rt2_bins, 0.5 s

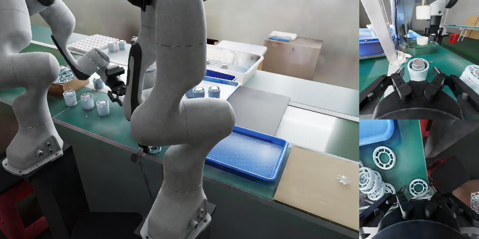R 213 -62 6, 0 0 -100, -98 18 0, 69. L 428 213 20, -32 -87 -38, -94 34 1, 80. Camera -515 -587 744, 72 40 -57, 48 -88 -1

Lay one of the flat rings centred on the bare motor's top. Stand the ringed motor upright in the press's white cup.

0 128 128 128 128 128 128 49 128 127 129 127 128 128 15
